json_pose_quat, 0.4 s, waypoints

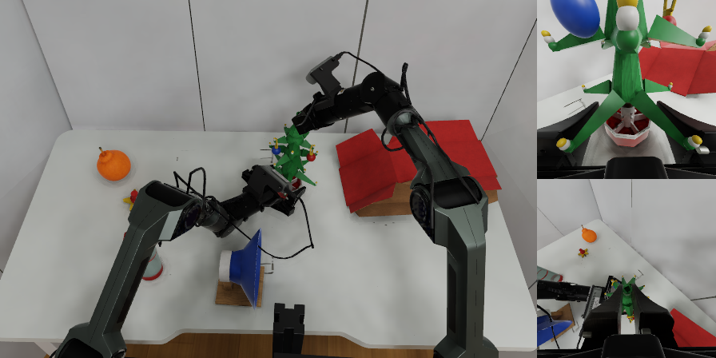R 518 -47 236, 37 63 -69, 79 -60 -12, 13. L 500 -24 38, 70 -68 -22, -70 -71 -2, 91. Camera -235 9 980, 62 1 -79, 2 -100 0
{"right": {"position": [0.518, -0.047, 0.236], "rotation": [0.226, -0.833, -0.386, -0.325], "gripper": 0.013}, "left": {"position": [0.500, -0.024, 0.038], "rotation": [0.229, 0.719, -0.302, 0.582], "gripper": 0.091}}

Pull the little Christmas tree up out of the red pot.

{"right": {"position": [0.517, -0.045, 0.239], "rotation": [0.229, -0.831, -0.387, -0.327], "gripper": 0.000}, "left": {"position": [0.499, -0.024, 0.028], "rotation": [0.230, 0.729, -0.299, 0.571], "gripper": 0.092}}
